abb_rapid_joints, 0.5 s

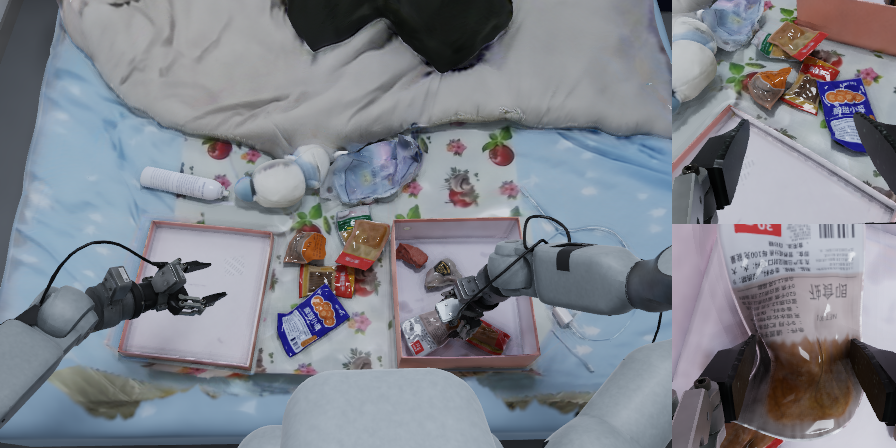R joints 25 44 -110 92 28 -4 -32, 354 -206 56, -7 26 -96, 94 33 2, 61. L joints -23 -2 92 -102 -56 -7 33, 400 269 242, 39 -67 -63, -87 -50 0, 65. Camera 27 32 1365, 40 0 -92, -1 -100 -1
T_ROB_R: MoveAbsJ [25.1,43.6,-109.8,91.8,27.9,-4.3,-31.6], vmax, fine, tool0;
T_ROB_R: g_MoveTo 60.6;
T_ROB_L: MoveAbsJ [-23.0,-2.2,92.2,-102.3,-55.8,-7.5,33.5], vmax, fine, tool0;
T_ROB_L: g_MoveTo 65.2;

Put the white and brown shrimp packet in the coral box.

T_ROB_R: MoveAbsJ [19.8,45.5,-107.7,88.1,26.8,-4.0,-29.9], vmax, fine, tool0;
T_ROB_R: g_MoveTo 76.2;
T_ROB_L: g_MoveTo 65.7;
